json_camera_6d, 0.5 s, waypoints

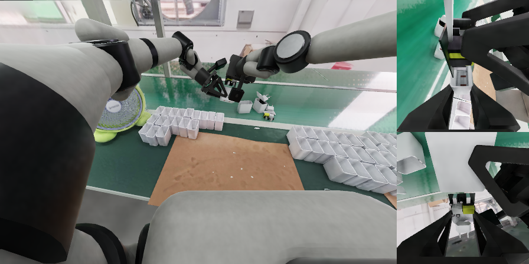R 143 -230 507, -9 -21 97, -97 -22 -14, 42. L 104 -152 522, 77 62 13, 11 8 -99, 30. Base. Camera 375, 0 -70 -71
{"right": {"position": [0.143, -0.230, 0.507], "rotation": [-0.242, 0.953, 0.180, -0.966, -0.219, -0.139], "gripper": 0.042}, "left": {"position": [0.104, -0.152, 0.522], "rotation": [0.625, -0.781, 0.007, 0.109, 0.079, -0.991], "gripper": 0.030}, "base": [0.000, 0.000, 0.000]}

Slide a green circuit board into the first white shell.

{"right": {"position": [0.137, -0.218, 0.508], "rotation": [-0.243, 0.955, 0.170, -0.965, -0.220, -0.146], "gripper": 0.000}, "left": {"position": [0.105, -0.152, 0.522], "rotation": [0.624, -0.782, 0.002, 0.107, 0.082, -0.991], "gripper": 0.000}, "base": [0.000, 0.000, 0.000]}
